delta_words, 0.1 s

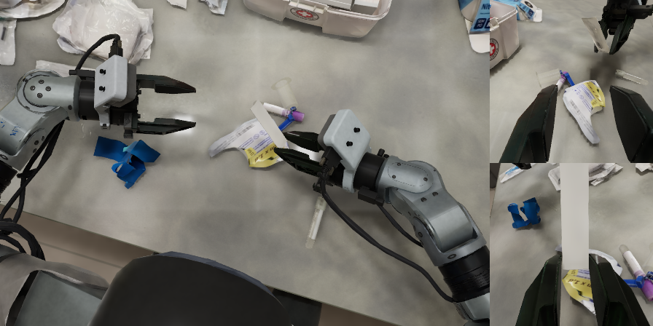R 42 609 73, -85 38 35, 49 33 81, 18. L -87 578 118, 97 24 -3, 0 -14 -99, 41. Camera 714, -2 100 8, 100 2 0

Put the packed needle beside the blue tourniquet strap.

R left 12 up 39 away 6 tipaway 8 ccw 1 tipleft 22 close 18 L right 43 up 22 near 18 tipnear 12 cw 5 tipright 22 close 1
